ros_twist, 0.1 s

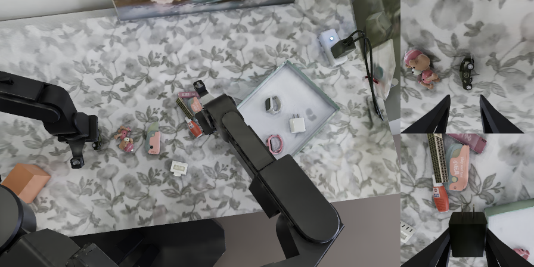R 445 70 86, 2 6 -100, 94 -33 0, 41. L 178 320 90, 0 0 -100, -71 71 0, 39. Camera 277 -22 947, 13 11 -99, 65 -76 0

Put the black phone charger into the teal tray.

right_twist: {linear: {x: 0.172, y: -0.198, z: -0.003}, angular: {x: 0.00, y: -0.01, z: -0.16}}
right_gripper: {position: 0.034}
left_twist: {linear: {x: 0.000, y: 0.000, z: 0.000}, angular: {x: 0.00, y: 0.00, z: 0.00}}
left_gripper: {position: 0.040}
